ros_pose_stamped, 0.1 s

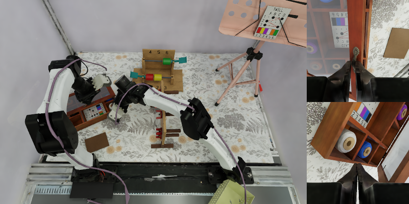R 347 239 83, 7 68 -73, 24 70 68, 0. L 298 341 159, 12 -24 -96, -88 -47 0, 9. Camera -125 44 896, 50 0 -87, 1 -100 1
right_pose: {position: {x: 0.3470, y: 0.2388, z: 0.0833}, orientation: {x: -0.123, y: -0.921, z: -0.368, w: 0.014}}
right_gripper: {position: 0.0000}
left_pose: {position: {x: 0.2976, y: 0.3412, z: 0.1594}, orientation: {x: 0.849, y: -0.511, z: 0.115, w: 0.070}}
left_gripper: {position: 0.0090}

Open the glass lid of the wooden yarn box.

right_pose: {position: {x: 0.3470, y: 0.2399, z: 0.0877}, orientation: {x: -0.117, y: -0.921, z: -0.372, w: 0.012}}
left_pose: {position: {x: 0.2990, y: 0.3433, z: 0.1595}, orientation: {x: 0.851, y: -0.509, z: 0.114, w: 0.064}}
left_gripper: {position: 0.0236}
